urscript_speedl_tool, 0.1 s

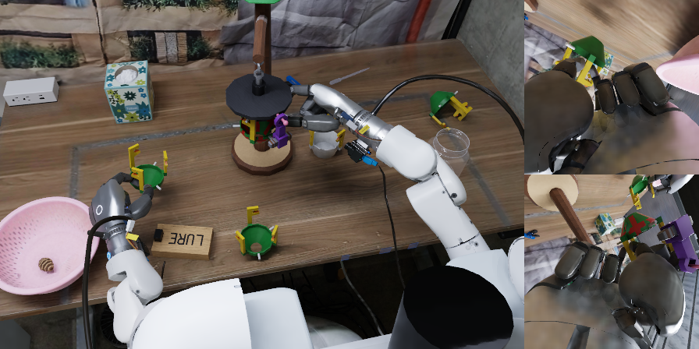R 35 667 687, -87 49 2, -2 1 -100, 8, tips -70 -145 229, -69 -162 229, -35 -137 137, -14 -139 133, 0 -145 126. L -263 840 642, 29 61 73, -90 -8 42, 8, tips -74 150 211, -73 166 211, -43 145 119, -22 148 118, -5 154 112. Camera 968, 0 78 62, 100 0 0

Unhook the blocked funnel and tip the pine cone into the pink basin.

speedl(in_tool([0.000, 0.000, 0.000, 0.00, 0.00, 0.00]), a=5) # right
rq_move(255) # right
set_thumb([0.000, 0.000, 0.000]) # right
set_index([0.000, 0.000, 0.000]) # right
set_middle([0.000, 0.000, 0.000]) # right
set_ring([0.000, 0.000, 0.000]) # right
set_little([0.000, 0.000, 0.000]) # right
speedl(in_tool([0.057, -0.030, 0.081, -0.14, -0.42, -0.23]), a=5) # left
rq_move(255) # left
set_thumb([0.000, 0.000, 0.000]) # left
set_index([0.000, 0.000, 0.000]) # left
set_middle([0.000, 0.000, 0.000]) # left
set_ring([0.000, 0.000, 0.000]) # left
set_little([0.000, 0.000, 0.000]) # left
